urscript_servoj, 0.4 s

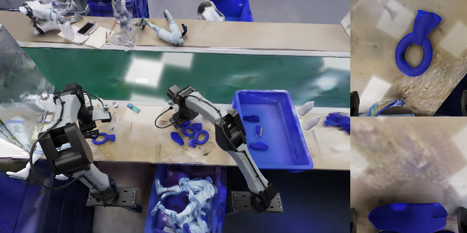R joints 40 148 131 -74 0 2, 373 9 15, -1 -1 -100, 63 -78 0, 95. L joints 23 97 75 -67 0 89, 279 430 114, 0 1 -100, -91 -40 -1, 97. Camera -107 48 922, 50 1 -87, 3 -100 1
servoj([0.7054, 2.5836, 2.2841, -1.2905, 0.0023, 0.0311]) # right
rq_move(8) # right
servoj([0.3997, 1.6956, 1.3023, -1.1716, -0.0057, 1.5564]) # left
rq_move(3) # left

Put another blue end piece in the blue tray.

servoj([0.7054, 2.5812, 2.2840, -1.2901, 0.0023, 0.0311]) # right
rq_move(18) # right
rq_move(2) # left
